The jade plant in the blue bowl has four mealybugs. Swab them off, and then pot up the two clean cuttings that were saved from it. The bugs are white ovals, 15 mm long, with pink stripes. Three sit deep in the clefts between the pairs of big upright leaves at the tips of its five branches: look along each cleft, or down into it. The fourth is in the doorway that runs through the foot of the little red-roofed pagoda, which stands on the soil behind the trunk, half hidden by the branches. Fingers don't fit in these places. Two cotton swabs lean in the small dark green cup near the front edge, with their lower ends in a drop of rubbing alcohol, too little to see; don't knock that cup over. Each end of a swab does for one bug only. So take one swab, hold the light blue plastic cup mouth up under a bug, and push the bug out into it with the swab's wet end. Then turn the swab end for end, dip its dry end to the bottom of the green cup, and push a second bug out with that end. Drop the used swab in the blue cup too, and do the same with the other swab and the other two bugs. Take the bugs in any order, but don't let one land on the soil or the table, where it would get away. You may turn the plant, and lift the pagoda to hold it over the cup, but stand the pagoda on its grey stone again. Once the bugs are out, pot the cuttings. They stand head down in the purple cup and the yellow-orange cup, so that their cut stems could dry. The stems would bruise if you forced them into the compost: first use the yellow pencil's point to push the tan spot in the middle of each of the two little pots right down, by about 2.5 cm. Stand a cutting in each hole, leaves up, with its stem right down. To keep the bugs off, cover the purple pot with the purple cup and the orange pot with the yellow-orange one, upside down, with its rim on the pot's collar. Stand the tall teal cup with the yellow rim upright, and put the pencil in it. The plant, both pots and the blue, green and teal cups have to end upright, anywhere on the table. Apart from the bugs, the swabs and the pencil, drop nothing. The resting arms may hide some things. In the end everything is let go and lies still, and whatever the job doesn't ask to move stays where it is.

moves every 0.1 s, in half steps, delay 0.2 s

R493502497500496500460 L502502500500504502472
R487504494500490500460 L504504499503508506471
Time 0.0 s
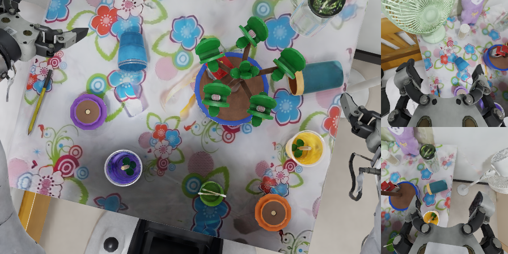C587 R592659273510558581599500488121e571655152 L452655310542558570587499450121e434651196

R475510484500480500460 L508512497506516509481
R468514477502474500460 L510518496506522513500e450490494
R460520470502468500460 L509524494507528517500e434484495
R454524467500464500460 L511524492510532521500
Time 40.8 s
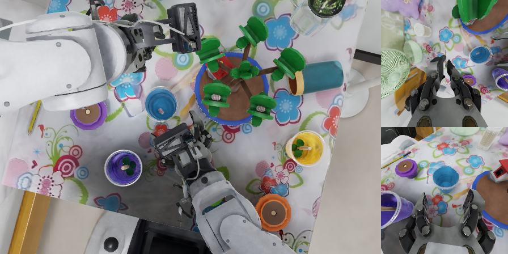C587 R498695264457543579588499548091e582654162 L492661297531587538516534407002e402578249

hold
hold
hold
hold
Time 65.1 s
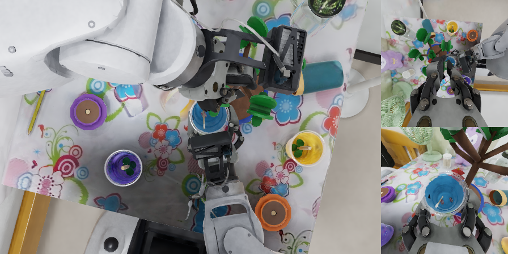C587 R516681271486518597599497514075e575655150 L526631269557582490483500401001e414581257

R479480520505510503500
R488486512502506502500
R490488510502504502500
R491488510502506502500
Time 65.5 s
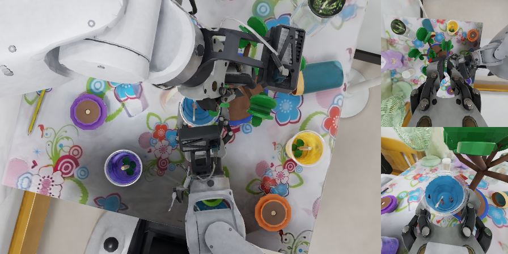C587 R513678274492516598600498509075e569656153 L526631269557582490483500402001e414581257

R490488512504506501500
R491488510
R493492509502504500500e473500496
R493490509502506502500e469500495
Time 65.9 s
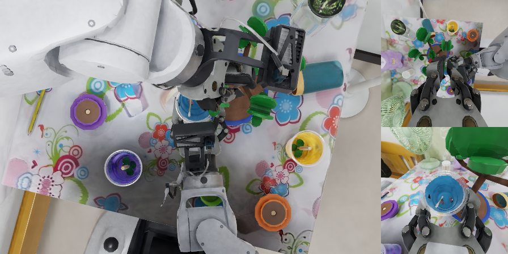C587 R511676276495514599600498505075e565656154 L526631269557582490483500402001e414581257

R491494508501506504500
R497494505
R500496502
hold
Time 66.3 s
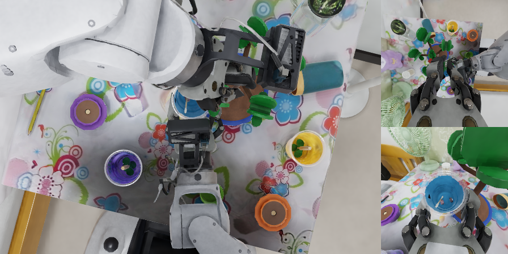C587 R510675277498513599600499502075e561656154 L526631269557582490483500402001e414581257

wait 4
L500502500
L500506500
L500512500
L500518500
L498522498
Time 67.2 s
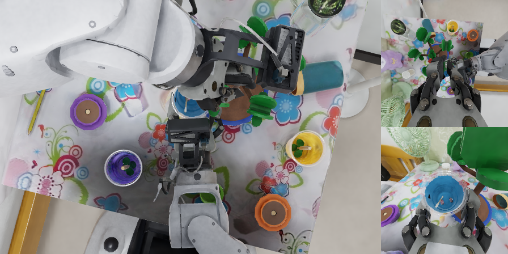C587 R510675277498513599600499502075e561656154 L526632269557582490483500402001e414581256

L496524499
L490518500
L486512498
L482506501
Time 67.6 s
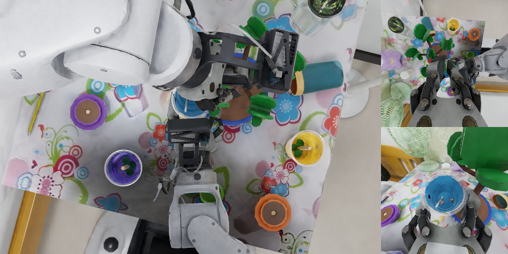C587 R510675277498513599600499502075e561656154 L525636270557582490483500401001e413583256

L480502499
L480500501
L484500499
L487500498
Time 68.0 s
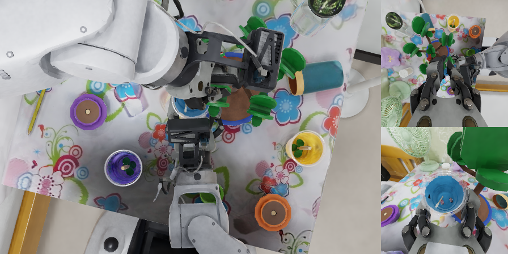C587 R510675277498513599600499502075e561656154 L521637270557582490483500401001e411583255

L487500498
L486500500
L490498500
L494498499
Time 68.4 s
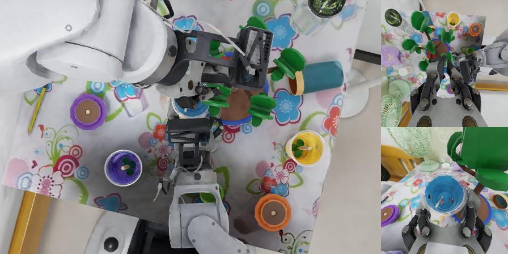C587 R510675277498513599600499502075e561656154 L518637271557582490483500401001e408583253

L495498497
L497498496
L501500496
L501500496
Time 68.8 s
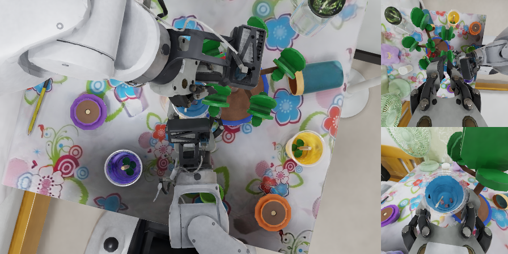C587 R510675277498513599600499502075e561656154 L517637271557582490483500401001e407583253

hold
L502498498
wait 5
R498508490498496498500
R497514480496494499500
R498534462487486496500
R497548448481480495500
R506554442477480494500
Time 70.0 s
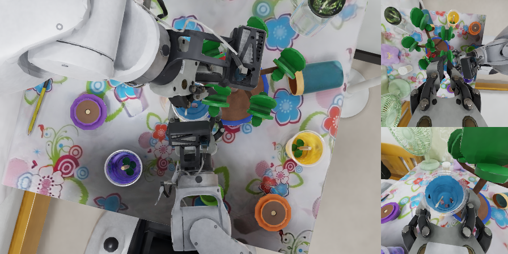C587 R509677274494517598600498507075e564656152 L517637271557582490483499401001e407583253

R508556442477482494500
R509542456483486495500
R507544458483486495500
R505544461481486495500
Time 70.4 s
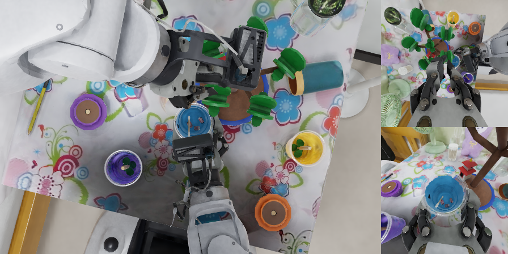C587 R511687264483532593598496519075e573654147 L517637271557582490483499402001e407583253

R506542464483488495500
R504534475489492498500e510494486
R503530481492494499500e504496487
R504528485494496499500
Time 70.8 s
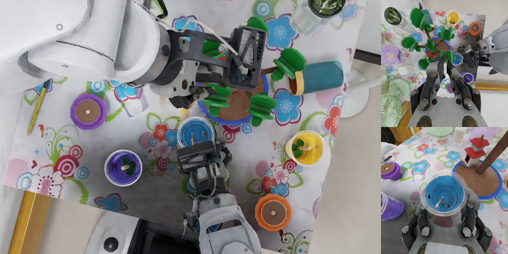C587 R511694258477541588596496527075e578653145 L517637271557582490483500402001e407583253

R504524487496496499500
R503522491
R501522496
R499520496
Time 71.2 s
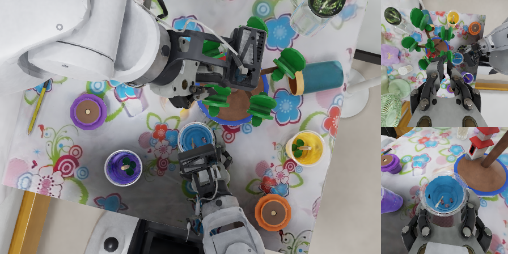C587 R512698256475544586596497529075e578653144 L517637271557582490483500402001e407583253

R500516498
R498512498
R498512498
R498508498498500500522
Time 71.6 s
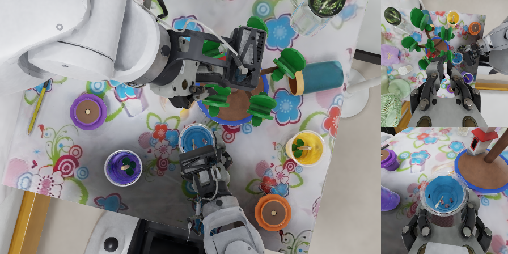C587 R512701256475544586596496529075e578653144 L517637271557582490483500402001e407583253

R498506500498500500522
R498504500498500500516
hold
hold
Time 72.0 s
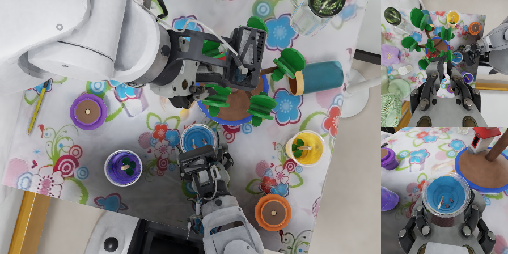C587 R512702256475544586596496529095e578653144 L517637271557582490483500402001e407583253

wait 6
R500492500 L500492500
R500482500 L500484500
R500460500 L500470502500500498500
R502448500 L498460502497498496500
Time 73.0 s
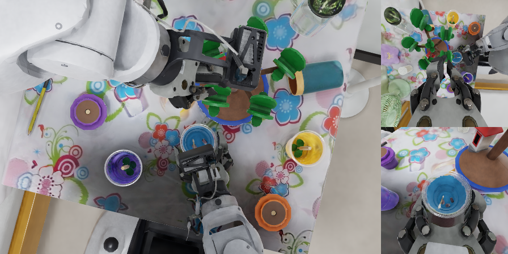C587 R512701256475545586596497529096e578653144 L517636270557582489483499402001e407582252

R505430493507496503494 L490454510489496494500
R510420486509492505494 L482454515482494491500
R516426475511488506488 L477464522480488489500
R521430470514484508488 L477474520478488490500
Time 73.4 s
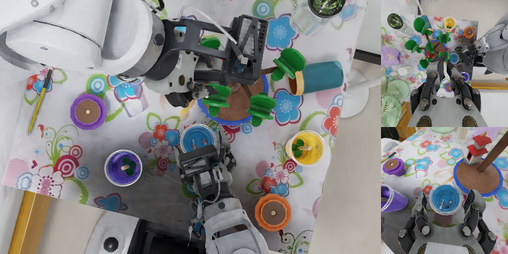C587 R512688255472542586595498532091e583651142 L516627270560578483483492402001e405580251

R521446470511486506488 L481484517480490491500
R524450463513486506488 L484498513480490491500
R525452453515484508488 L486504502478492492500
R528458451515484508488 L488508502478492492500
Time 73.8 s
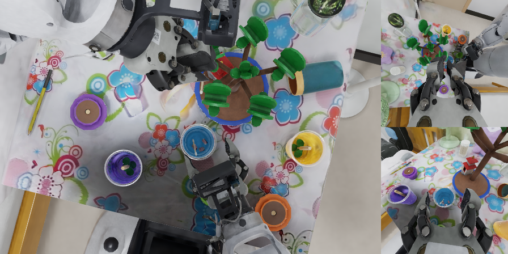C587 R516675249461532586591500541074e594644137 L512623273567571477488479403001e402581249

R527464447514484508488 L493520495476490490500e488530490
R528468440514482508488 L496532487474488488500e485536486
R524478447511486504488 L497532484476490492500
R519486458508490501488 L501538480474490490500
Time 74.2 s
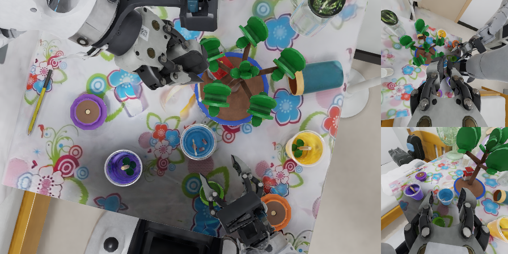C587 R521666239449518584586502552057e605635132 L511625271573561470492464407001e400585247

R514484463507490503488 L504544473469488487500
R510490476505492503488 L499558470465488488500
R506498489500496500488 L501556469465488486500
R501500496500500500488e497498492 L501556469465488486500
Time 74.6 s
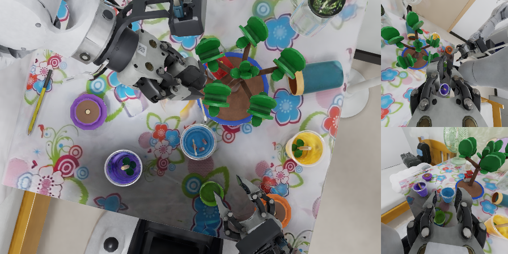C587 R524663233443513581582500557040e612627130 L512633266580547464494447416001e398591245

R500500498500500500488e494500491 L499556470465488488500
R498498498500500500489 L499556472465486488500
R500500498500500500493 L501556469465486488500e499552480
L501558467465488488500e502556477
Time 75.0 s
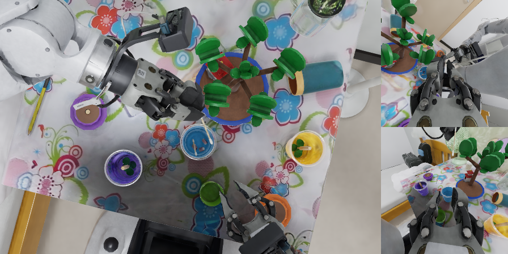C587 R524664232443513581582500557023e612626130 L513642260588529462493429430001e397598242

L503554469465488486500
L502552473467488487500
L502546477472490491500
L501538482479492493500
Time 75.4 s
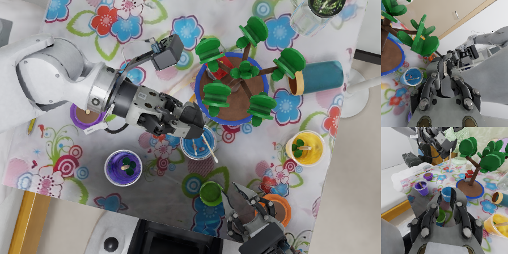C587 R524664232443513581582500557021e612626130 L513652254593511464490416447001e398607239

L500522490489494496500
L499520492489496498500e501528482
L499520492489496496500e503530479
L501522492489494496500
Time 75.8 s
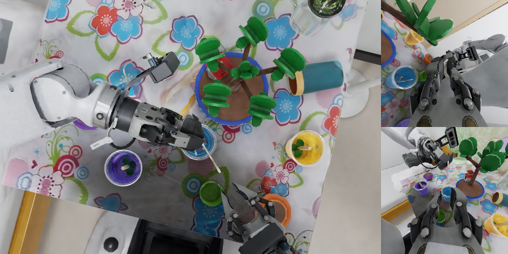C587 R524664232443513581582501557021e612626130 L513656251594504466488411456001e399612237

L499518494489496498500
L499514496491496497500
L499512496
L499514494494498499500e501522482
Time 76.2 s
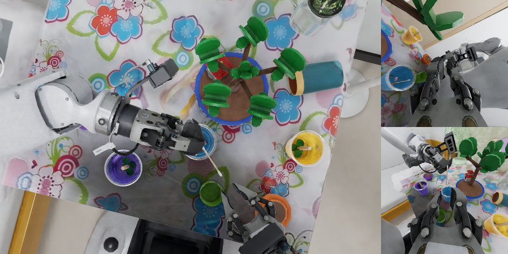C587 R524664232443513581582501557021e612626130 L514659250595498469486409462001e400617234

L499514494491498497500e503526479
L500514498494496499500
L498510498
L498504502
